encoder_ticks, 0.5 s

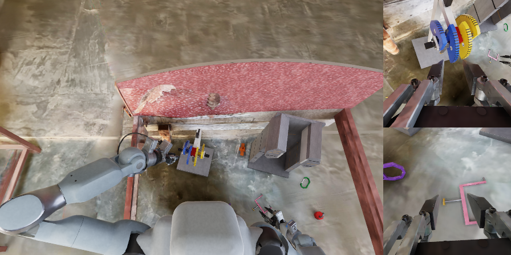R joints -117 40 30 77 38 26 -32, 140 -413 82, 60 44 -66, 49 -86 -13, 44. L joints 87 33 -49 -132 -134 28 -8, 369 98 497, 29 -50 -82, -55 -78 29, 29. Camera 53 30 1549, 40 -1 -91, -1 -100 0
712,2500,2389,2919,2484,2347,1682,44,3033,2427,1487,542,529,2367,1960,29

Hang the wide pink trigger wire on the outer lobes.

730,2524,2398,2876,2404,2369,1701,45,3033,2427,1487,542,529,2367,1960,29
